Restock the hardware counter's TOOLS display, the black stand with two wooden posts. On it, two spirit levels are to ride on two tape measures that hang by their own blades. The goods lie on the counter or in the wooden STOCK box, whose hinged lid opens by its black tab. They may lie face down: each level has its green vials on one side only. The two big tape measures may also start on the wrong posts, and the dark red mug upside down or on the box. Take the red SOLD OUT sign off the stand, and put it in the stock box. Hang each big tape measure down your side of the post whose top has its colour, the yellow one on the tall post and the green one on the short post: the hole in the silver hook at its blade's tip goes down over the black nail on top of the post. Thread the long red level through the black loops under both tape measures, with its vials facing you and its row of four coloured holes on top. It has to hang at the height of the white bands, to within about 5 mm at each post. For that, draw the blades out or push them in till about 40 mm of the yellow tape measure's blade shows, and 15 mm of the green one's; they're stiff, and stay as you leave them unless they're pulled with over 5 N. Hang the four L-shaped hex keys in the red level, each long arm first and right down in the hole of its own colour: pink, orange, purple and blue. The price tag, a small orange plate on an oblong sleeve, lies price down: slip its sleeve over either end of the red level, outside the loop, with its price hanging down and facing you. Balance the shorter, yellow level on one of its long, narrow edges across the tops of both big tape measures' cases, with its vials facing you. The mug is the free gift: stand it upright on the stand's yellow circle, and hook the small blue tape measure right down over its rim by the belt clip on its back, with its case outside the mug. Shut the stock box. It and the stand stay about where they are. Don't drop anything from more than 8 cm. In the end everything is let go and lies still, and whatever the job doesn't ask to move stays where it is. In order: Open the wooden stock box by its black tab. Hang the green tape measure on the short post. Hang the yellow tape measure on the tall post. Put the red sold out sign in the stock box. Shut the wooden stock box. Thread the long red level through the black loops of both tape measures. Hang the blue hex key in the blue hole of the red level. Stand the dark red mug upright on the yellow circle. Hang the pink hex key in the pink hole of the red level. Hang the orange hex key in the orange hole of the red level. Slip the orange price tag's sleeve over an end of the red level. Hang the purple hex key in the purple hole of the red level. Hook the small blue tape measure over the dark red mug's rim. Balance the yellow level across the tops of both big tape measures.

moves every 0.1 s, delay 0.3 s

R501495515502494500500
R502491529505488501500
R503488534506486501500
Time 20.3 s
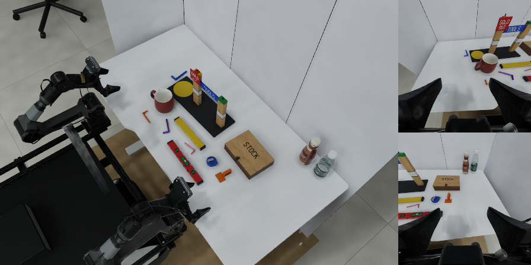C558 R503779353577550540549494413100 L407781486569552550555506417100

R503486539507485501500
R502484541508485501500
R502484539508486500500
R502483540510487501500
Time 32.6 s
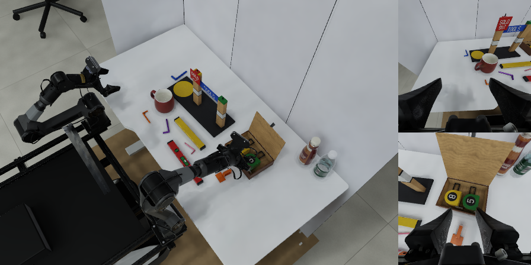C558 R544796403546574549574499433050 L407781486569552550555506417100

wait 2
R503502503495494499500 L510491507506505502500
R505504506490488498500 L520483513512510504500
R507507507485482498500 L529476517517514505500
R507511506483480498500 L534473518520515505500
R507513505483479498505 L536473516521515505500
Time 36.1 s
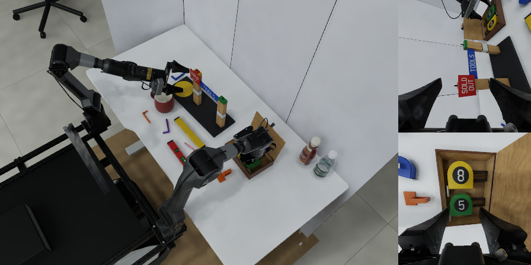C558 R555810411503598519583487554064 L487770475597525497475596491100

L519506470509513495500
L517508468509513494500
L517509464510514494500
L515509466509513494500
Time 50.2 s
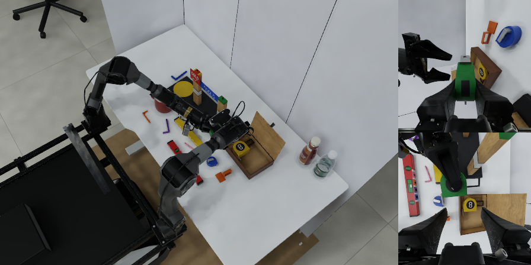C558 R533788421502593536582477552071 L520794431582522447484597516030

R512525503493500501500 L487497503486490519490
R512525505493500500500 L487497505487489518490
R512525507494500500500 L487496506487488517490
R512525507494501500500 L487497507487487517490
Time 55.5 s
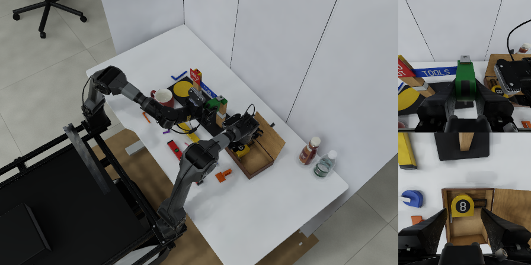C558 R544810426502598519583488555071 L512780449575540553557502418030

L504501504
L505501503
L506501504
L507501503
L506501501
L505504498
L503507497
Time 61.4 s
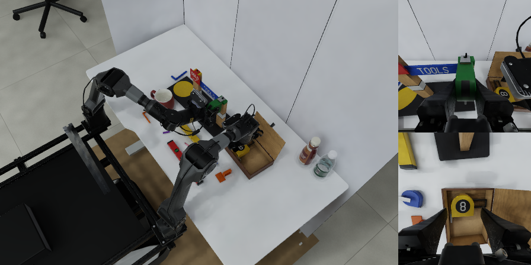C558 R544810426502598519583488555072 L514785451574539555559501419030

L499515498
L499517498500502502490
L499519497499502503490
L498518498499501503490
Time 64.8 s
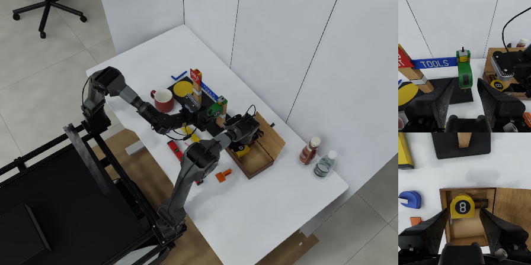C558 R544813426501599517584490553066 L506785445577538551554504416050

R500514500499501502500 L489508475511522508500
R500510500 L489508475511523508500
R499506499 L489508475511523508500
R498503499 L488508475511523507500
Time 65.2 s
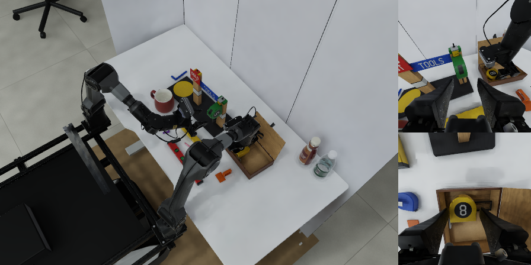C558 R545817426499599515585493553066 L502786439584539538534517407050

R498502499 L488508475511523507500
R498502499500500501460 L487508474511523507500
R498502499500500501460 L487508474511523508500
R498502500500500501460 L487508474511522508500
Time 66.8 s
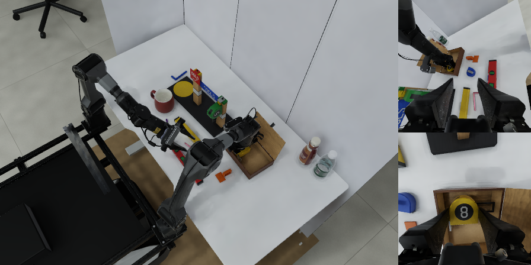C558 R545818426499599515585493553060 L489791413579557477442559443050

L507513486508520497500
L509512488507519494500
L510510490507519492500
L511509493505518490500
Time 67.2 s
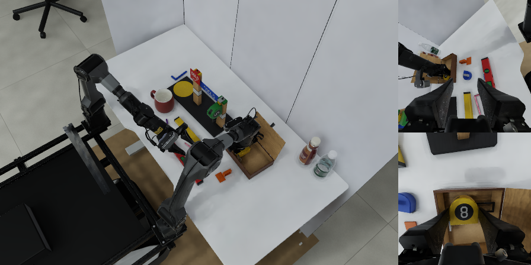C558 R545818426499599515585493553060 L491794409573558466432566468050

L512510496506518488500
L510511498506516488500
L508510500504510490500
L510509503503508488500
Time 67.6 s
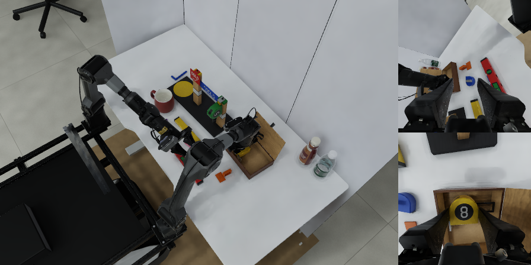C558 R545818426498599515585493553060 L494795408572554456435575486050

L513506506503508485500
L516505508504510482500
L517504512505509480500
L516503514505508480500
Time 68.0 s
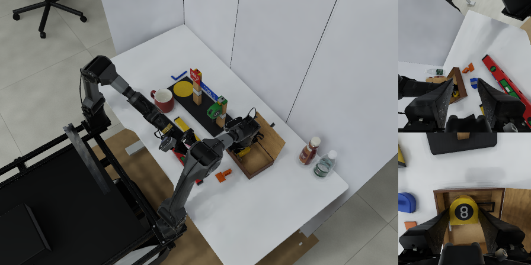C558 R545818426498599515585493553060 L497796408573547450446584500050

L514501516506506479500
L513500518506505478500
L513498520506503478500
L512498522506501478500
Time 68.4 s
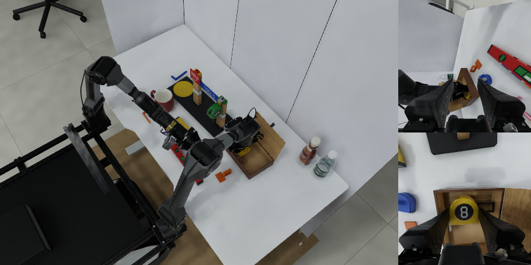C558 R545818426498599515585493553060 L502796412576534444467594513050

L510497523506500479500
L508497522505499481500
L507498520504498485500
L506499517503497488500
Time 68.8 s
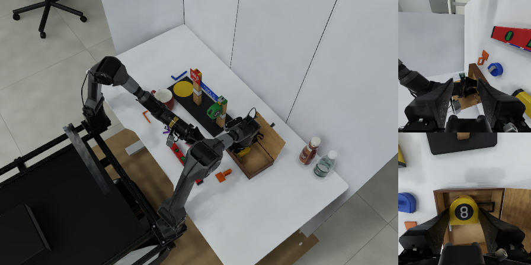C558 R545818426498599515585493552060 L506794418580520443492597523050

L505500515502497491500
L504501514501497492500
L503502514501497493500
L503502514501497493500
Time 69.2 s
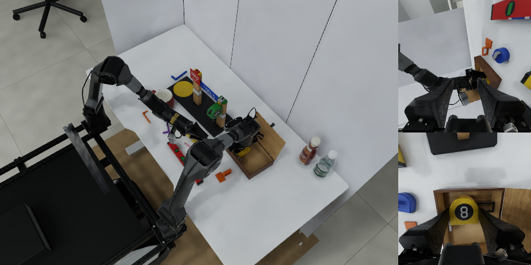C558 R545818426498599515585493552060 L507792422582510444508595529050

L503502514501497494500
L503502511500497496500
L502503508498497498500
L502504506498498499500
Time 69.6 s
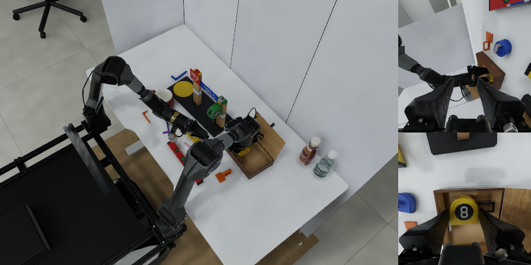C558 R545818426498599515585494552060 L508791425583506444516593533050

L502505506497498500500
L502505506497498501500
L501504505497498501500
L501503504
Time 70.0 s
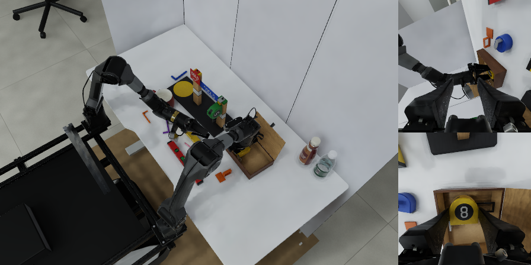C558 R545818426498599515585494552060 L508791426583504445518593533050

L501502503
L501501502
hold
hold
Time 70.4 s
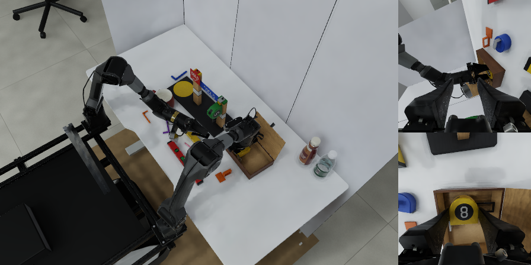C558 R545818426498599515585494552060 L508792426584503446517593532050

hold
hold
R499494499500500499490
R499487499501500498490
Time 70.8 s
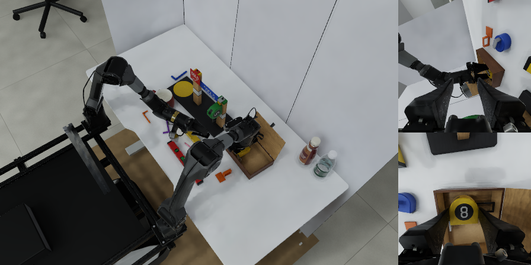C558 R545818426498599515585493552060 L508792427584503446516594531050

R499480499502500496490
R499474499504500495490
R501463500506500491490
R502454501508500487490
R490455501510497488490
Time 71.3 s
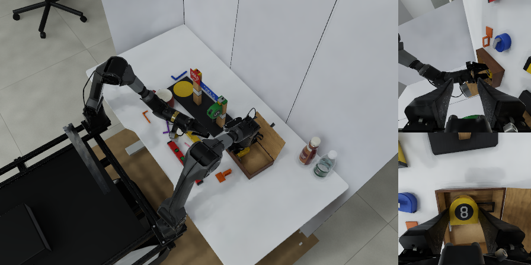C558 R544817425499599515585493552060 L508792427584503446516594531050

R479459499511495490490
R478468497509494492490
R473470499509493494490
R471471499509492494490
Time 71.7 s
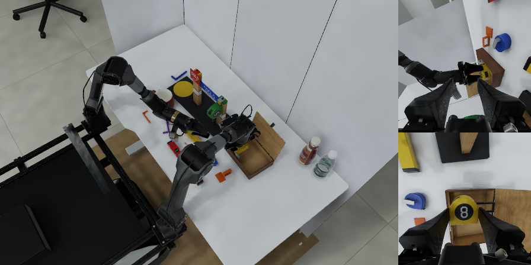C558 R538806425506597524583482553060 L508792427584503446516594531050

R470471499509492495490
R480476501508494495490
R485477501507495495490
R487479501507495495490
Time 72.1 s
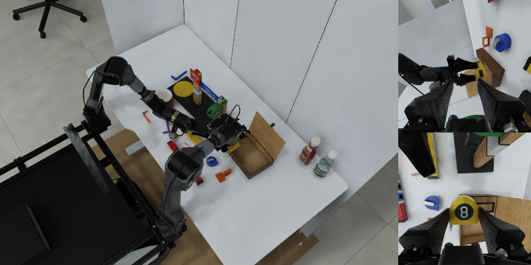C558 R528802424506595530578477558060 L508792427584503446516594531050

R487479501506496496490
R489480501506496496490
R491481502506497496490
R493482501505497496490
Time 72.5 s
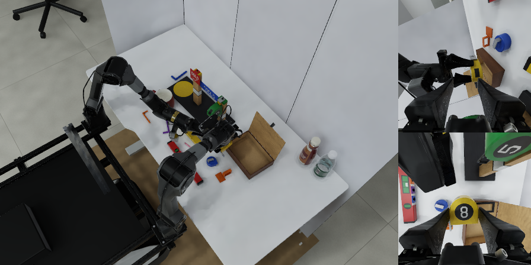C558 R522799423505594534575474560060 L508792427584503446516594531050

R494482502505497495490
R495482502505498495490
R495483502505498496490
R497484502505498496490
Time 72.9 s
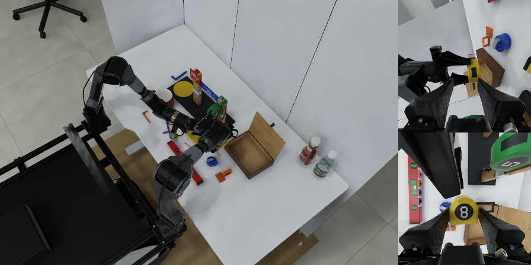C558 R518797423504593537573472562060 L508792427584503446516594531050

R499484502504499496490
R501485502504499496490
R503486502504499496490
R504486502503499496490
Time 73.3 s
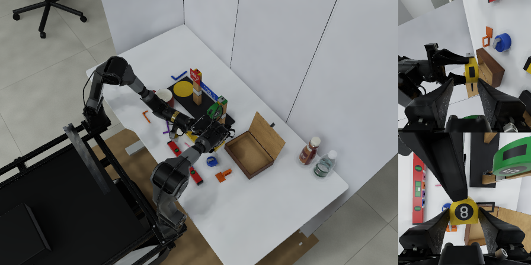C558 R516796423504592538572471563060 L508792427584503446516594531050

R503486502503500496490
R503486503503500496490
R504488502503500497490
R504491502502500497490
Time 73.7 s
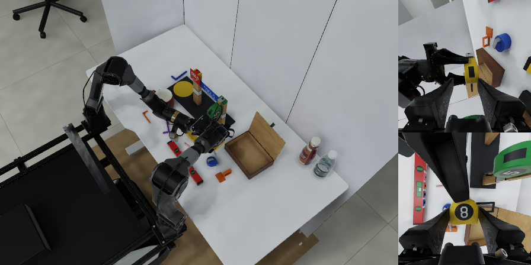C558 R515796423504592539572471563060 L508792427584503446516594531050

R503495501
R502498501
R501499500
hold
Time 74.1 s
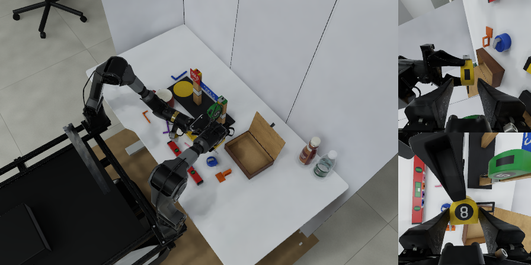C558 R516793423506591541571467563060 L508792427584503446516594531050

hold
L507501497499500501500
L513502493497500502500
L512502494497500502500
L513501493
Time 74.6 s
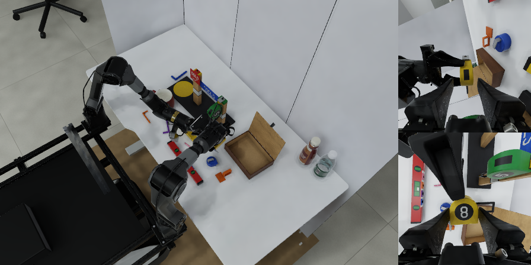C558 R516793423507591541571467563060 L508792427584503446516594531050

L512500491498500501500
L510499491
L509499491
L508499491
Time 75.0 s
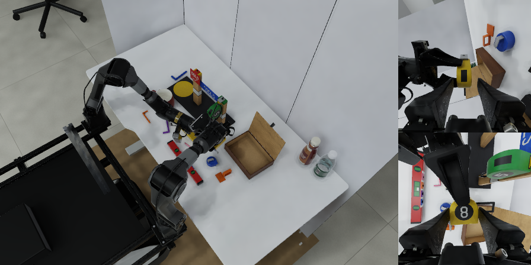C558 R516793423507591541571467563060 L513793426585503447514595529050

L508499491
L508499491
L508499491
L508498491
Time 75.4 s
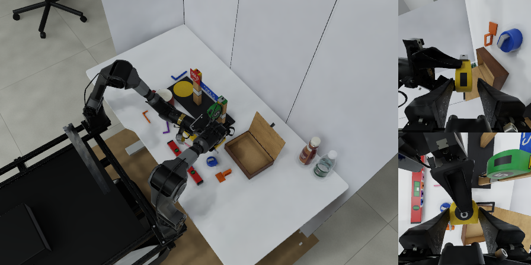C558 R516793423507591541571467563060 L515793425585503447514595528050

L506499493
L503499494
L502499495
L501498495
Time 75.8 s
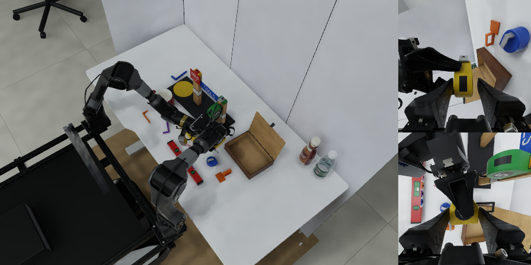C558 R516793423507591541571467563060 L518793423585503447514595528050

L501498495
L501498495500501500460
L501498496500501500460
L500499498500501500466
L500501499500500501471
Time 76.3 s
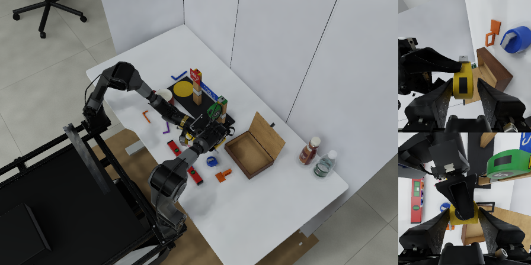C558 R516793423507591541571467563060 L518793422585503447514595528035

L500501499500500501471
L500501499500500501471
hold
hold
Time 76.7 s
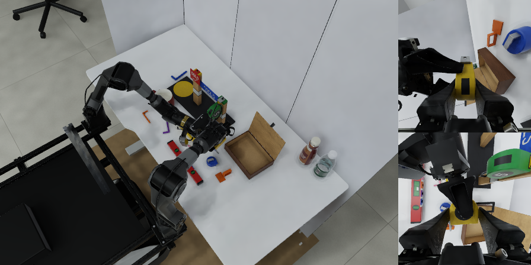C558 R516793423507591541571467563060 L518793422585503447514595528030

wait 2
R499500501500500501514
R499500501500500501513
R499500501500500501510
R499502499 L500496501
R500502498 L500493501500501496490
R500502498 L500493501500501496490
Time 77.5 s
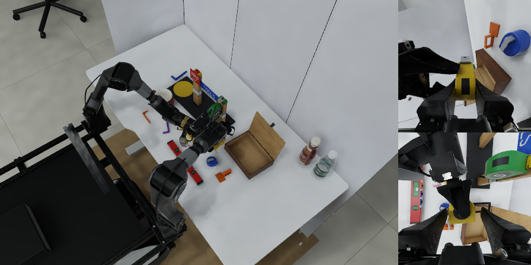C558 R516792424507591541571466562072 L518795422585507447510595528030

R499494494 L500493501500500497490
R498485490 L500495501
R498478487 L500497502
R499474485499500500500 L500497502
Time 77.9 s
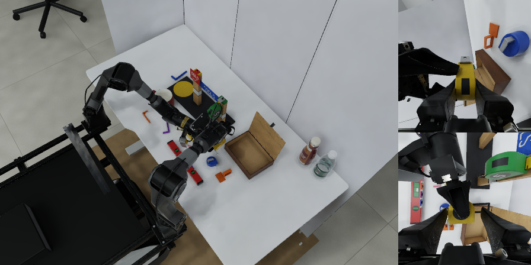C558 R516792424507591541571466562072 L518794422585505447512595528030

R500483488 L486498502497495502490
R501492491 L471499502493490504490
R502499494 L467499500492488505490
R502501495 L465492500491488505490
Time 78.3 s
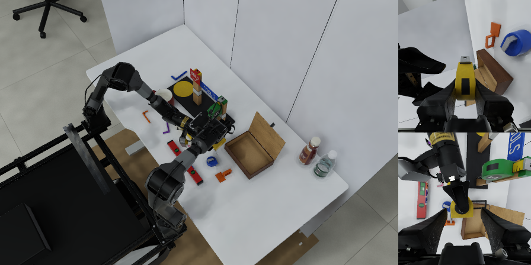C558 R515784421506590542570466563072 L517794422585505448512595528030

R502500496 L463486504491488506490
R502500496 L465484506491489506490
R502500497 L467480508489490507490
R501500498 L467479509487490509490
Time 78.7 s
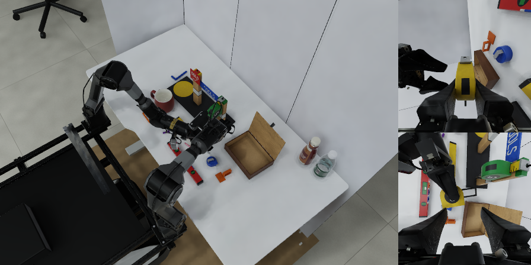C558 R515784420506591541571467563072 L503792423592507461501598519030

L474484507489493509490
L485489518490491507490
L493492530491489506490
L496494534492488506490
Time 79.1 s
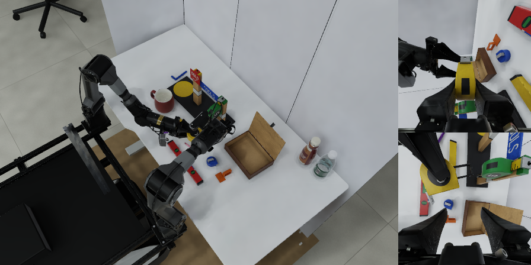C558 R515784419506591541571467563072 L495785426595508470494600507030

L497494538492487505490
L498494542492486505490
L497495541492486504490
R497498508503505501500 L495495541492486504490
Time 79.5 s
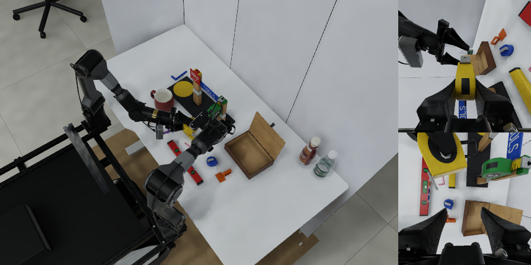C558 R515784419506591541571467563072 L493781435598509481490599497030

R494496516506509502500 L493496542491486504490
R493495521508512502500 L493497539491487504490
R492495524509513503500 L490498539490487504490
R491495525510515503500 L488498540489487504490
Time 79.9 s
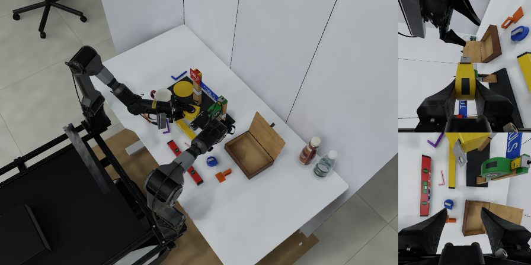C558 R515783421507591542574467559072 L492778450599510497490599486030

R491497523509514503500 L488499535490489504490
R491497524510514503500 L486500535489488503490
R491496526510515503500 L484501536488488503490
R492496523509513503500 L485502532489489503490
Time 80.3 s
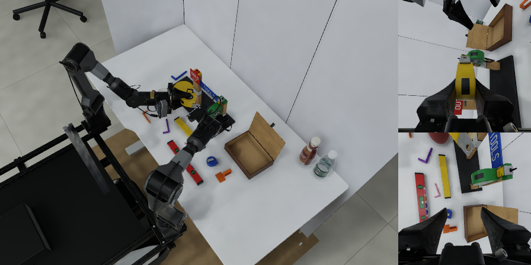C558 R513781428511586549582464544072 L488776463598512512491596474030

R492497524509514504500 L483502531488489502490
R491497527510515504500 L480502532487488502490
R493499524509513503500 L483503526489490502490
R492498526510514503500 L481503527487490502490
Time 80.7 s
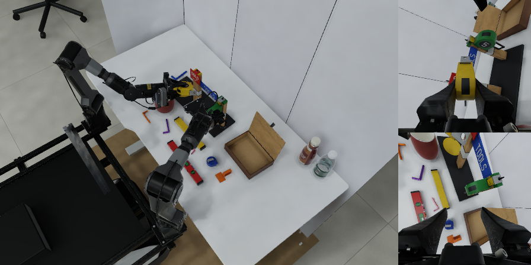C558 R510778435517582555589463527072 L483775475596515525495592461030

R491498529510515504500 L478504528486489501490
R493499525509513504500 L481504522488491501490
R492497527510514504500 L479505522487491500490
R490494531511515503500 L476506523484490500490
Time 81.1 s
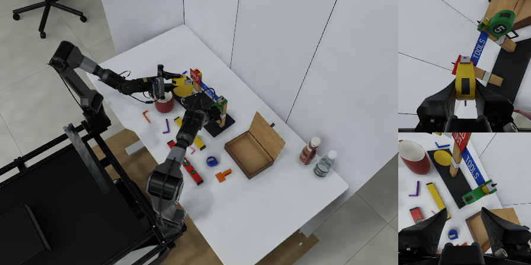C558 R508777441524577559593464508072 L476774486591519537503586449030

R492495526510512503500 L482506516487493500490
R491495527511513503505 L479506515486492499490
R489494530512514503505 L475506517484491498490
R486493536513517505500 L470507519481489496490
